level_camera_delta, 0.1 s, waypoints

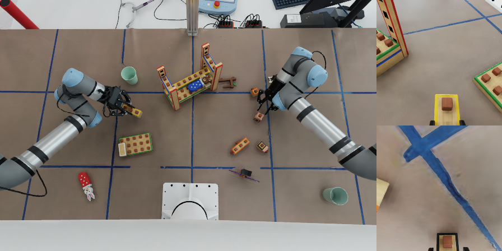R 352 1061 337, -36 71 -61, 86 0 -52, 39. L -304 1028 332, 60 77 -22, -35 0 -94, 32. Camera 1103, -2 97 24, 100 2 0

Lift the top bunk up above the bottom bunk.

R504456510515479506506 L500500500500500500468
